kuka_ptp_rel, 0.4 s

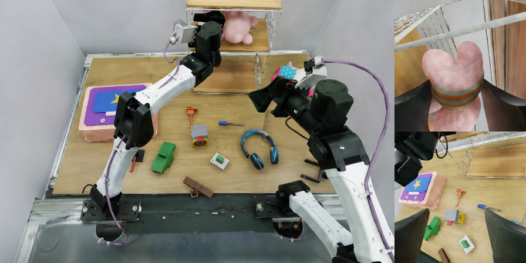R joints 13 39 55 -30 -11 26, 241 -200 334, 89 40 -23, 26 -84 -47, 82. L joints -44 135 128 9 -51 -75, 566 -66 337, 99 14 2, 2 -23 97, 67. Camera -167 -19 861, 49 2 -87, -1 -100 -2

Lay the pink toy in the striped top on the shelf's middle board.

L: PTP_REL {A1 0.09, A2 0.16, A3 0.07, A4 0.42, A5 0.14, A6 0.10}
L: GRIP(81.5)
